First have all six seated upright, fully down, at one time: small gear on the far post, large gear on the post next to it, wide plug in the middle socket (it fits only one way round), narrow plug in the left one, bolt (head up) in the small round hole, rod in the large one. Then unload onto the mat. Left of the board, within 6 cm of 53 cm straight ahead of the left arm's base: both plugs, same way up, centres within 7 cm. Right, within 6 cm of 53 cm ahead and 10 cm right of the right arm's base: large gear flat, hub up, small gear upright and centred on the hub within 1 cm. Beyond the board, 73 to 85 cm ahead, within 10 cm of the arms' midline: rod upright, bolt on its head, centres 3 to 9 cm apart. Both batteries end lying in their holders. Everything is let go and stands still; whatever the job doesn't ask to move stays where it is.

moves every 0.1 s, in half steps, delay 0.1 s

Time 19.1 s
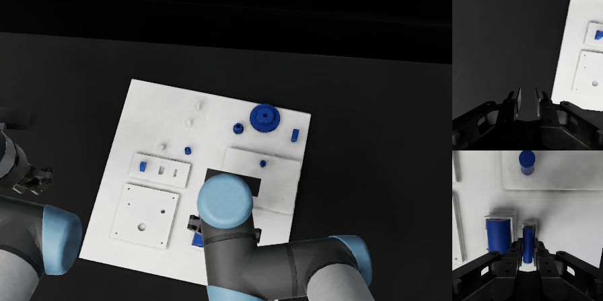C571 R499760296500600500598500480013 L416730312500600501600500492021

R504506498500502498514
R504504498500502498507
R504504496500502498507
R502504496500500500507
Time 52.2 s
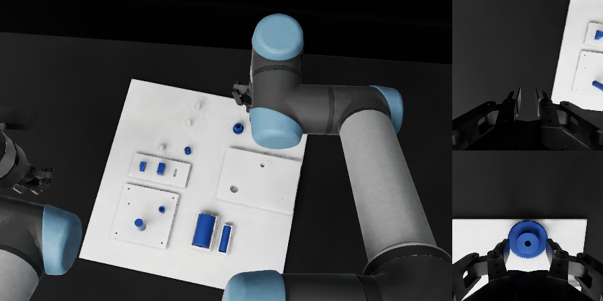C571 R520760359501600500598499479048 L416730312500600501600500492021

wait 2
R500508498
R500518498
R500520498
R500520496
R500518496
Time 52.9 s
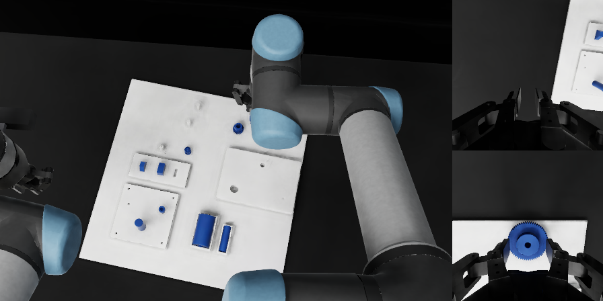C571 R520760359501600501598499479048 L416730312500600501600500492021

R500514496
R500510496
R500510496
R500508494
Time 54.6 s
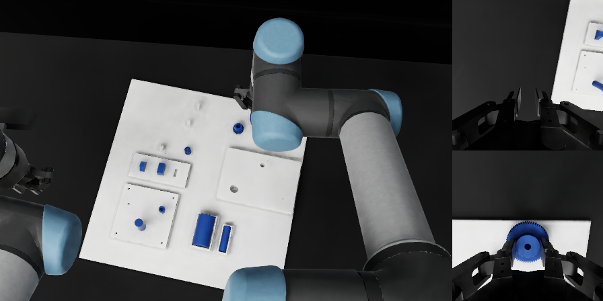C571 R520762359500600500598500480031 L416730312500600501600500492021

R456432496500500500469
R418400494500500500469
R363404490
R321418486
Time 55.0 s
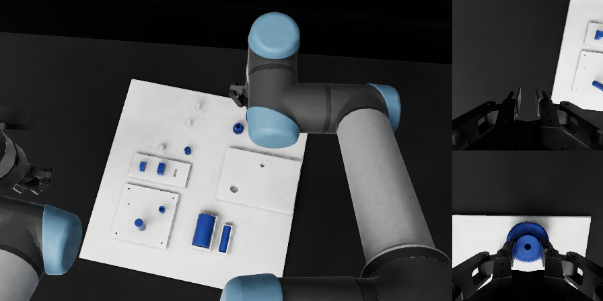C571 R515755358500600499598500480031 L416730312500600501600500492021

R299456485
R291490484502502500490
R327522486
R367548488
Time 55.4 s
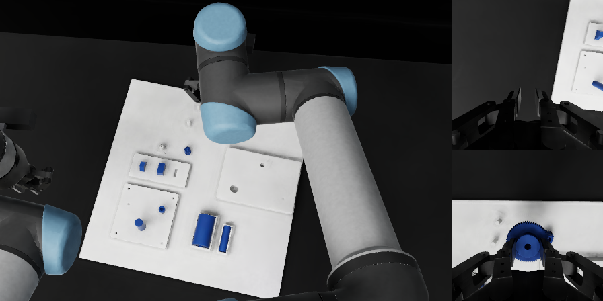C571 R492751356500600499598500480031 L416730312500600501600500492021

R416544492
R450534496
R472520499
R484510501
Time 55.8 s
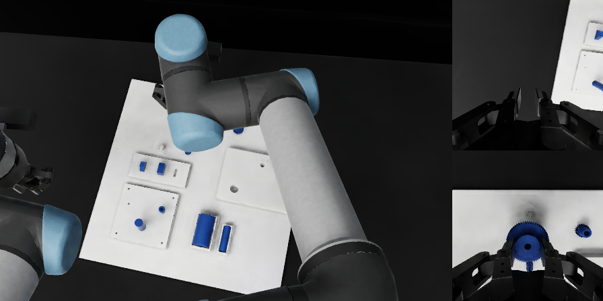C571 R482756355500600500598500480031 L416730312500600501600500492021

R492504500
hold
R500496500
R504494500
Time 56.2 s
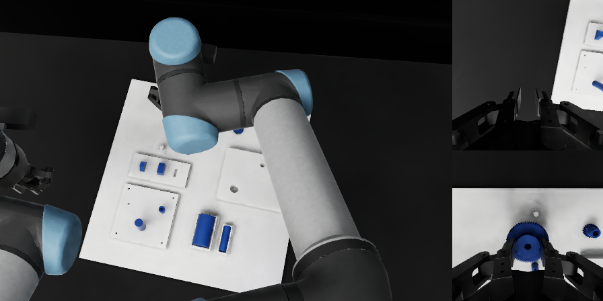C571 R481757355500600500598500480031 L416730312500600501600500492021

R504496500
R504496500
R504496500
R504496500
R504496502
R504496502
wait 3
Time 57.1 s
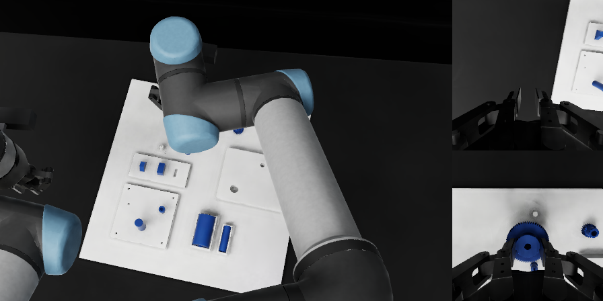C571 R481756355500600500598500480031 L416730312500600501600500492021

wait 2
R500502500
R500506500
R500508500
R500512500
R500514498
R502516498
R502516496
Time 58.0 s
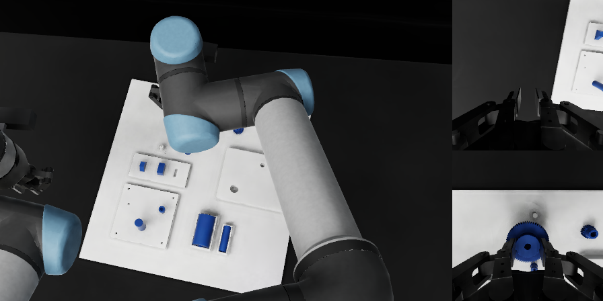C571 R481756356500600501598500480031 L416730312500600501600500492021

R502516496
R502514496
R500514496
R500514496
R500512496
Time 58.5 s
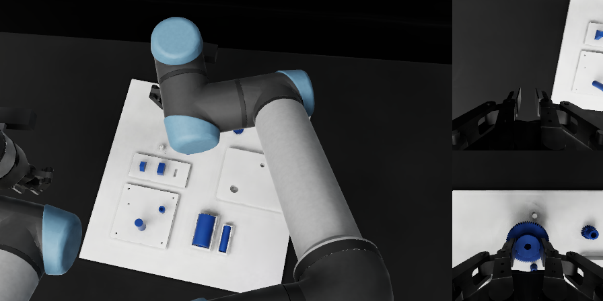C571 R481757356500600501598500480031 L416730312500600501600500492021

R500510496
R500506498
hold
hold
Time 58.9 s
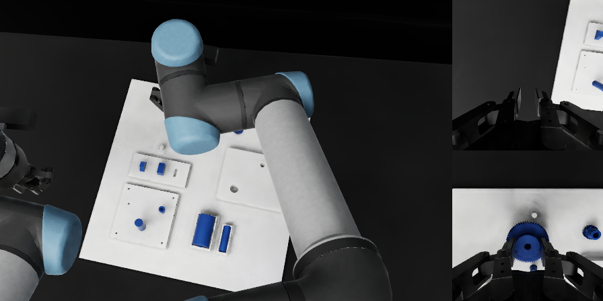C571 R481758355500600500598500480031 L416730312500600501600500492021

hold
R500502500
R500508500
R500516500
R500524500
R500526500
R500524500
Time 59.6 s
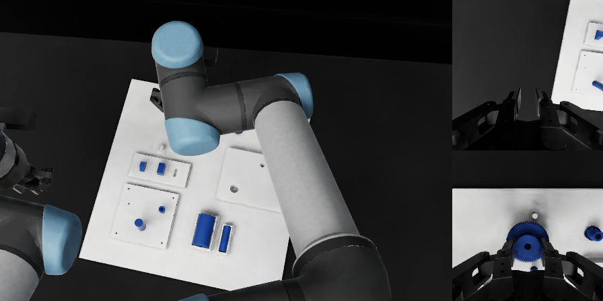C571 R481760355500600500598500480031 L416730312500600501600500492021

R500516500
R500510500
R500504500500500498514
R500502500500500498514
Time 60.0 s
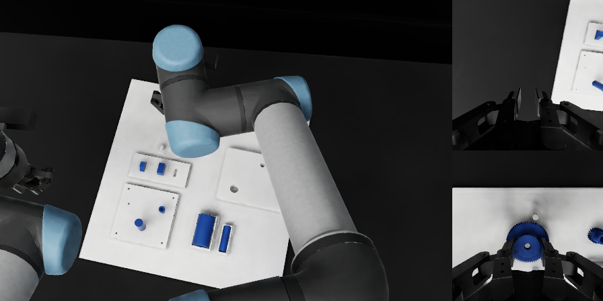C571 R481762355500600500598500480031 L416730312500600501600500492021

R500484500500500498514
R500468500500500500514
R520456499500500500511
R538446498
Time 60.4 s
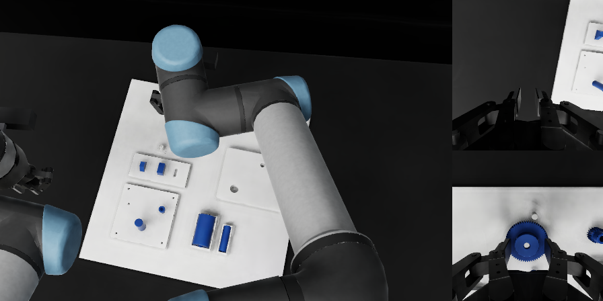C571 R482762355501600499598499480045 L416730312500600501600500492021

R588452494502500500486
R634464490502500500486
R648484487502500500486
R648498487
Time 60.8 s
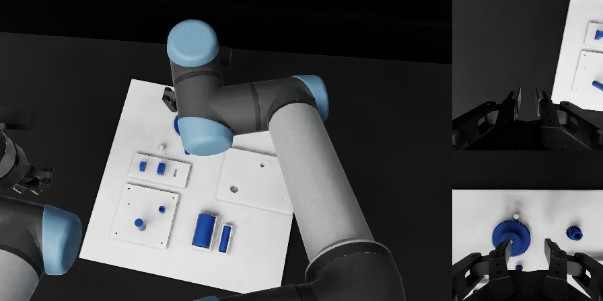C571 R493757354501600499598499480033 L416730312500600501600500492021

R610506491
R574508495
R542504498
R522498501
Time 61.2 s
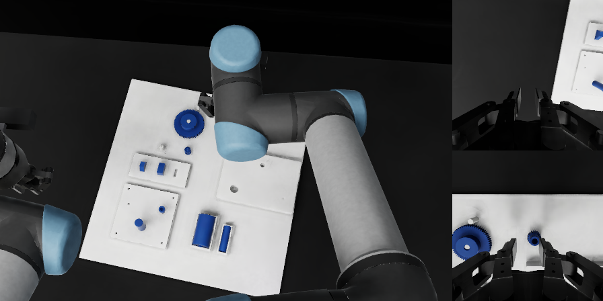C571 R505759353501600499598499480031 L416730312500600501600500492021

R510494504
R504492504
R502490504
R502490504
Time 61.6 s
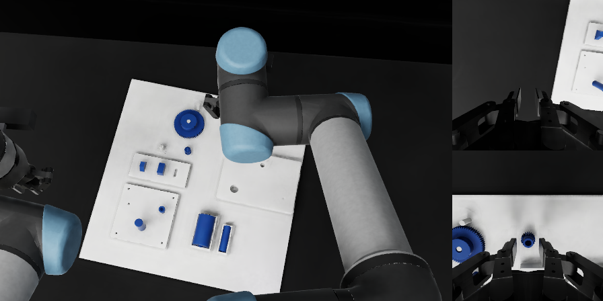C571 R506760353501600499598499480031 L416730312500600501600500492021

R502490502
R502492502
R500494502
hold
hold
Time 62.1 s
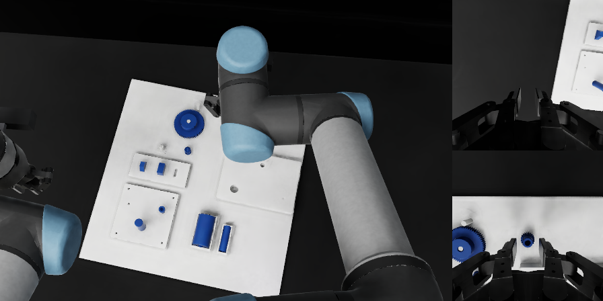C571 R506758353501600500598499480031 L416730312500600501600500492021

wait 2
R500512498
R498522498
R498526498
R500528498
R500524496
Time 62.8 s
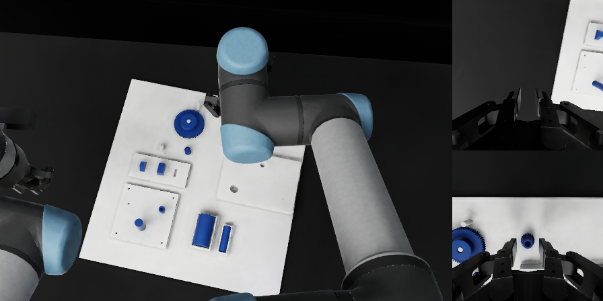C571 R506760353501600501598500480031 L416730312500600501600500492021

R500518496
R500514496
R500512496
R500510496
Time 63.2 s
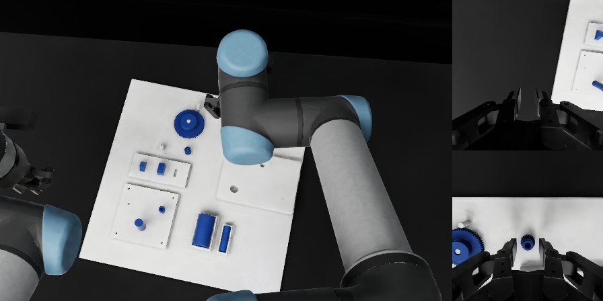C571 R506761353501600501598500480031 L416730312500600501600500492021

R500510496
R498508498
R498504498
hold
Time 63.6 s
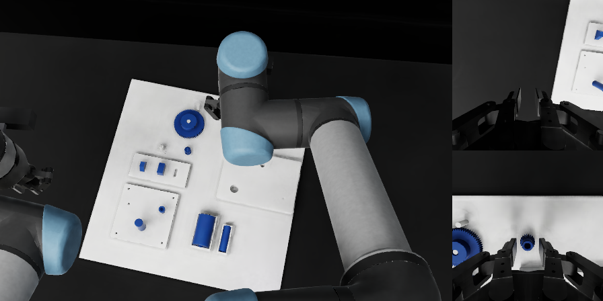C571 R506762353501600500598499480031 L416730312500600501600500492021

hold
hold
hold
R500498500500500502469
R500498500500498502469
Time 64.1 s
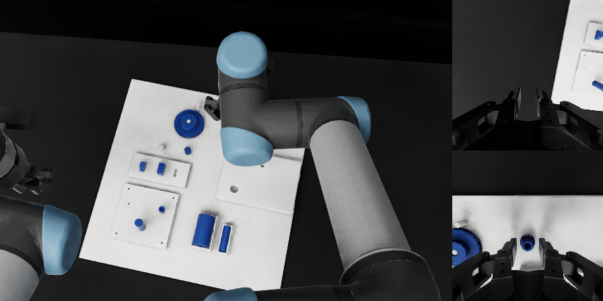C571 R506762353501600500598499480031 L416730312500600501600500492021

R500498500500498502469
hold
R498482504500498500483
R494466506500500500486
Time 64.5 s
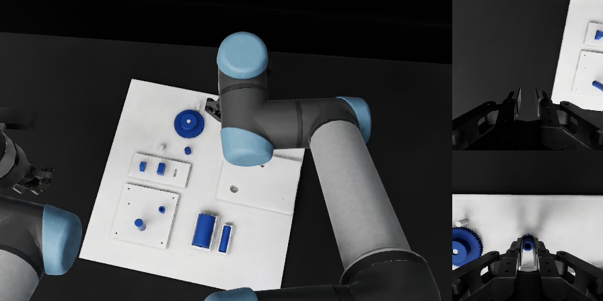C571 R506762352500600500598500480014 L416730312500600501600500492021

R457448526500500500486
R422434548500502500486
R389444565
R366460578
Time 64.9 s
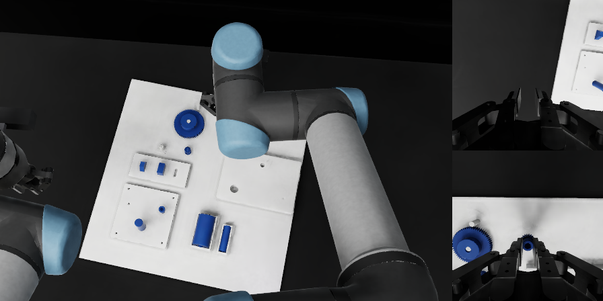C571 R501756356500600500598500480014 L416730312500600501600500492021

R383488566
R408508550
R441514531
R465514518
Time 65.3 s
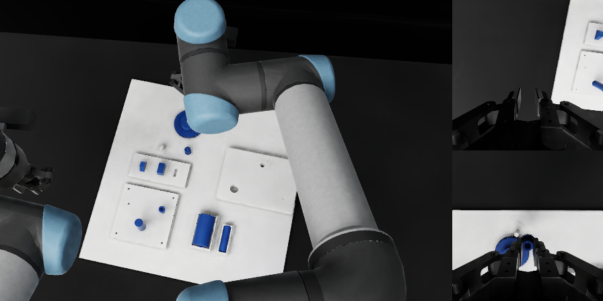C571 R488755363500600500598500480014 L416730312500600501600500492021

R480510509
R490506504
R494504502
R496504502
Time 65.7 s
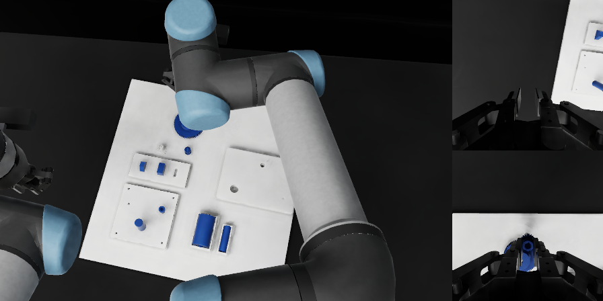C571 R486756364500600500598500480014 L416730312500600501600500492021

R496504500
R498502500
hold
hold
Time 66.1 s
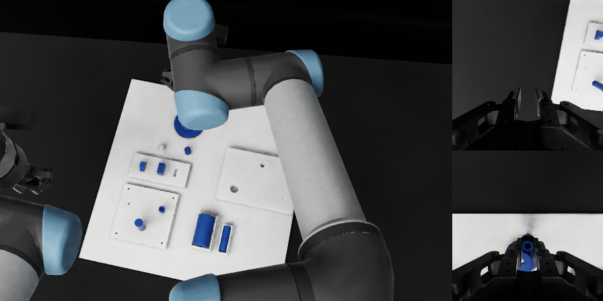C571 R486756364500600500598500480014 L416730312500600501600500492021

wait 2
R502502500
R502506498
R502508498
R502510498
R502512498
R502512500
R502510500
R502508500
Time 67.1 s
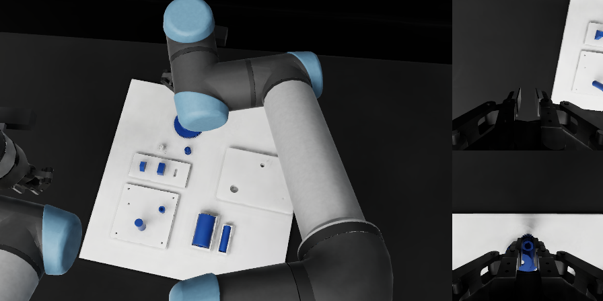C571 R486757364500600500598500480014 L416730312500600501600500492021

R502506498
R502506498
R502504498
R502504500
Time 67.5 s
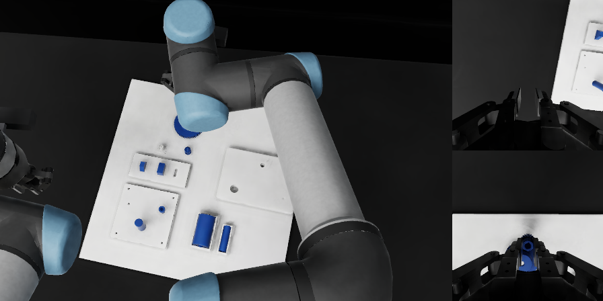C571 R486758364500600500598500480014 L416730312500600501600500492021

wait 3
R502504500
R502508500
R500516500
R500524500
R498524502
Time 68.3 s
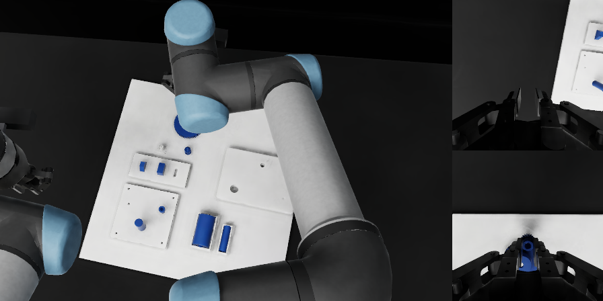C571 R486759364500600500598500480014 L416730312500600501600500492021

R498522502
R498516502
R500510500
R500504500500500500514
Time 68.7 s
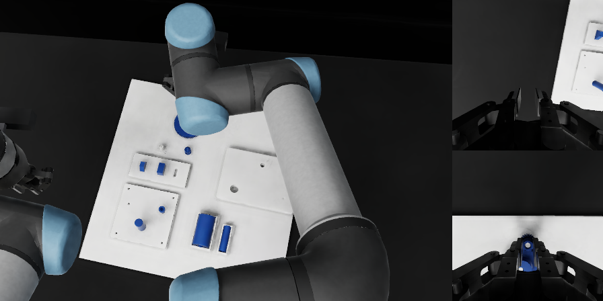C571 R486762364500600500598500480014 L416730312500600501600500492021

R500500500500500500513
R500484500500500500513
R500466500500500500513
R491448484500500500509
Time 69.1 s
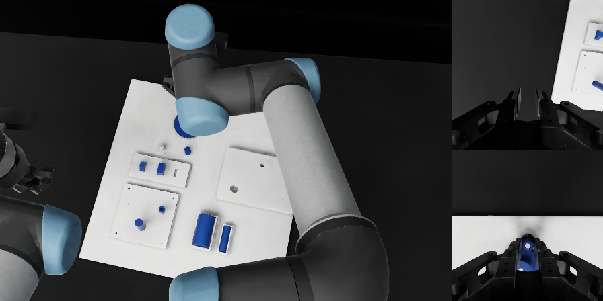C571 R486762364500600499598500480027 L416730312500600501600500492021

R483430471
R474460453502500500521
R465498438502500500521
R469514445502500500521
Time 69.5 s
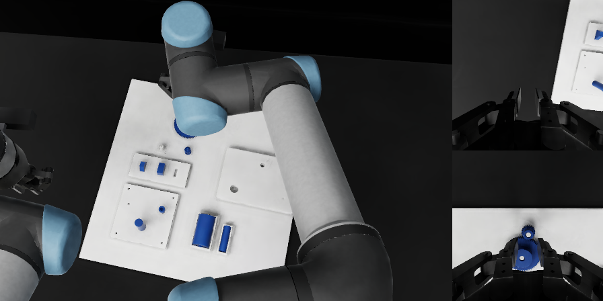C571 R484757360500600499598500480027 L416730312500600501600500492021

R476518461502500500521
R485508477502500500509
R489500488
R494494494
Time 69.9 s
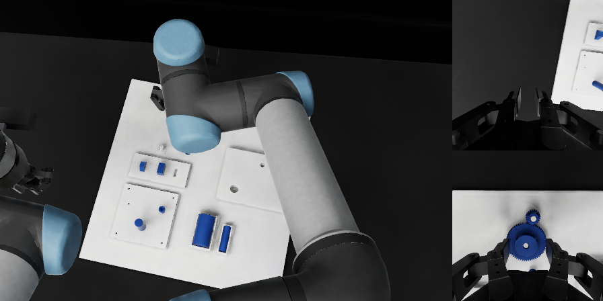C571 R482761356500600499598500480048 L416730312500600501600500492021

R494492498
R496490500
R496492500
R498494502
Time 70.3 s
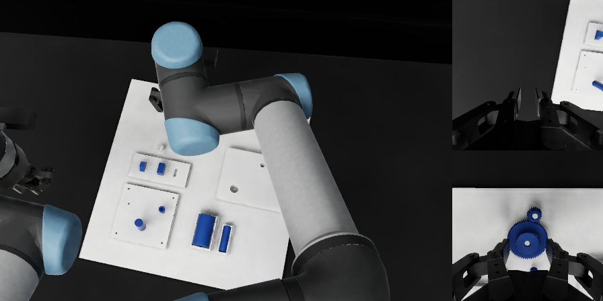C571 R481760355500600500598500480049 L416730312500600501600500492021

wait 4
R502510500
R502520500
R502522500
R502524500
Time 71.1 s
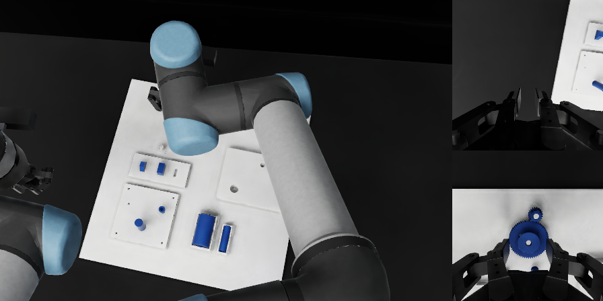C571 R481760356500600500598500480049 L416730312500600501600500492021

R502522498
R502518498
R502516498
R504514498
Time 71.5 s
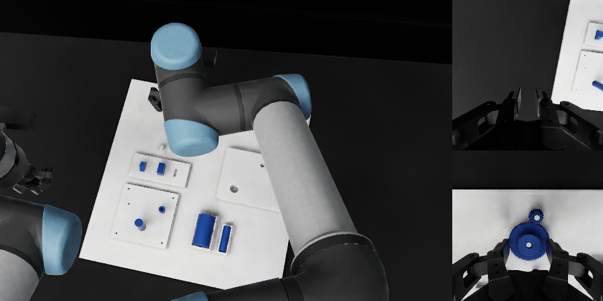C571 R481761356500600501598500480049 L416730312500600501600500492021

R504512496
R502510496
R502508498498500500460
R502504500500500500460
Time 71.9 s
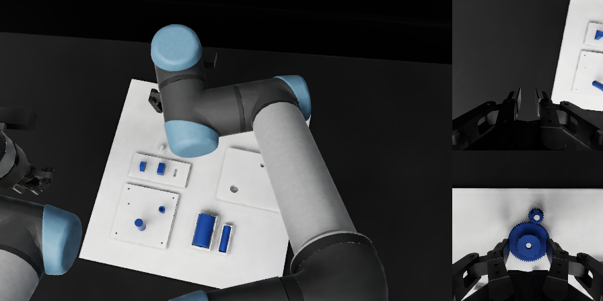C571 R481762355500600500598500480049 L416730312500600501600500492021

R502502502500498500460
hold
R500482504500498500465 L510500506
R500468504500498500469 L523500511
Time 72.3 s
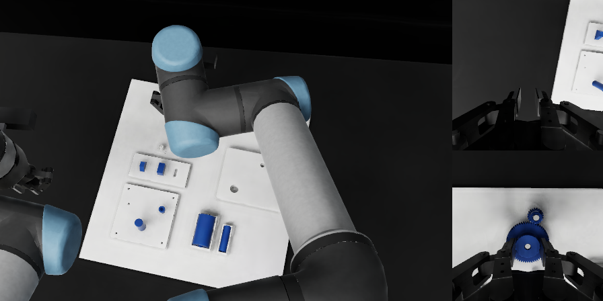C571 R481763355500600500598500480031 L416730312500600501600500492021

R508436500500500500469 L568500533500506500500
R516406497500500500469 L611500553500510500500
R559412479 L654522573500514500500
R600426463 L684544587500516500500
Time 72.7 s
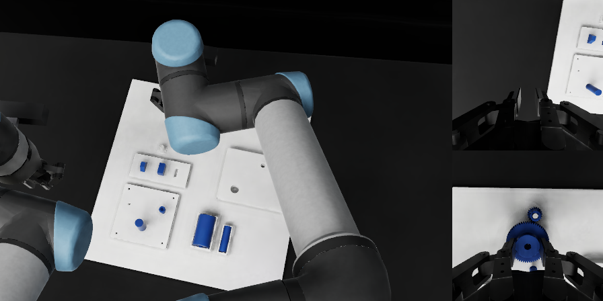C571 R483756355500600499598500481031 L425730316500600501599500490021

R648448445 L699598593500518500500
R681466429 L705646595500518500500
R702478420 L672658578500516500500
R712484416 L635658560500512500500
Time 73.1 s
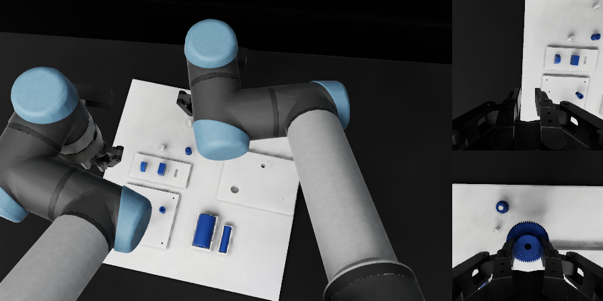C571 R501751348500600499598500481031 L448742327500600501599500483021

R718488412 L588618538500508500500
R720490412 L553580522
R722490410 L529546513
R722490410 L514524505
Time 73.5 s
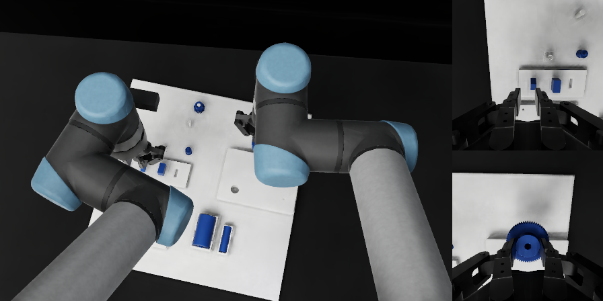C571 R527751338500600499598500481031 L458755332500600501598500480021

R722490410502502500490 L508512504
R722490410 L506506502
R722500410 L504504502
R722508410
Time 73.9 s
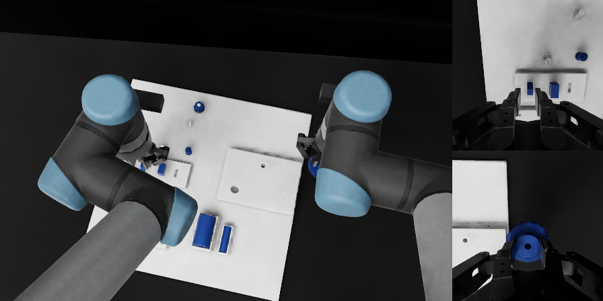C571 R554751327500600499598500480031 L459757332500600501598500479021

R694542419
R667572428
R618570448
R575560466
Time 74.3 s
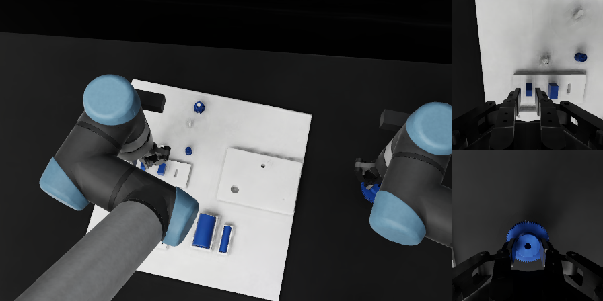C571 R577757318500600499598500480031 L459757332500600501598500479021

R541538480
R520520491
R510508496
R504502498
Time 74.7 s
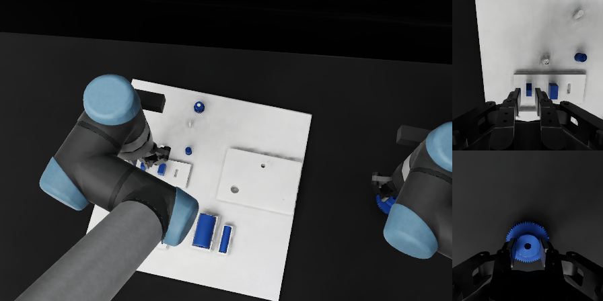C571 R582761315500600500598500480031 L459757332500600501598500479021

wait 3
R500502502 L502508498
R500506502 L504520498
R500510500 L504526498
R500514500 L502532498
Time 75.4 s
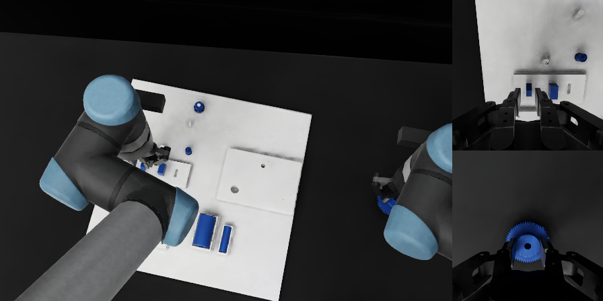C571 R582762315500600500598500480031 L459758332500600501598500479021

R500512500 L502528498
R500508500 L500522496
R500504500500500500514 L500516496
R500502500500500500514 L500512496
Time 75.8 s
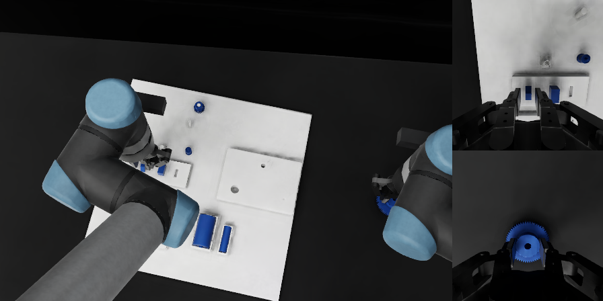C571 R582763315500600500598500480031 L459760332500600501598500479021

R500486500500500500514 L500508496
R500470500500500500514 L502508498
R482458509500500500511 L502506498498500500479
R467448518 L502504498498500500479
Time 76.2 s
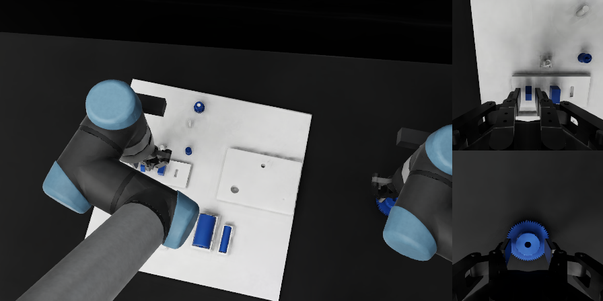C571 R582762315500600500598500480045 L459761332500600501598500479021

R420456544500500500486 L502502500498498500479
R377466566502500500486
R338478586502500500486 L502484504500498500491
R312486599 L502468504500500500491
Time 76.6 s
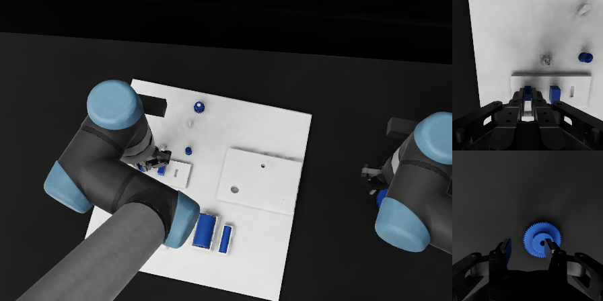C571 R572757320500600500598500480033 L459762332500600500598500480009

R295492606 L484454499500500500491
R287494608 L468442496
R281496610 L417450484
R279498610 L369462472
